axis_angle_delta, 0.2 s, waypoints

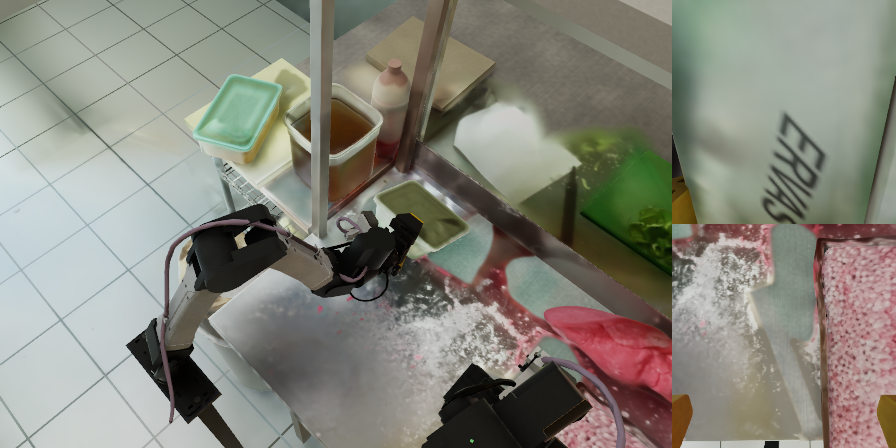R 277 -274 317, 51 0 -86, 0 -100 0, 94. L 526 83 73, 93 1 -36, 36 -1 93, 75. Camera -11 -244 1056, 38 39 -84, 72 -70 0

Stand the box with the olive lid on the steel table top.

right position: 0.0 0.0 0.0
left position: 0.3 0.0 -0.5; rotation: 0.00 1.00 -0.01 5.8; gripper: 9.4
